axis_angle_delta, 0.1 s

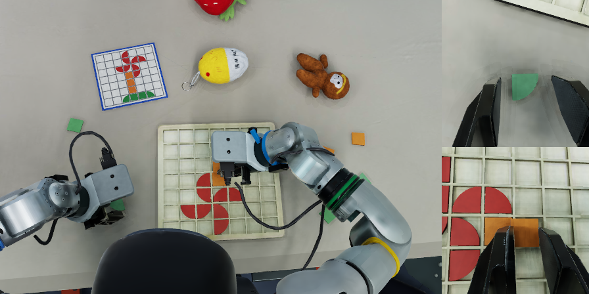R 273 -94 20, 11 59 -80, 99 -6 9, 24. L 221 95 23, 16 -45 -88, -96 -26 -4, 44. Camera 1 1 850, 34 -11 -93, -11 -99 7

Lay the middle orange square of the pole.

right position: 0.5 0.1 0.4; rotation: 0.38 -0.92 -0.07 1.4; gripper: 1.9
left position: 0.0 0.0 0.0; rotation: -0.28 0.02 -0.96 0.1; gripper: 4.4
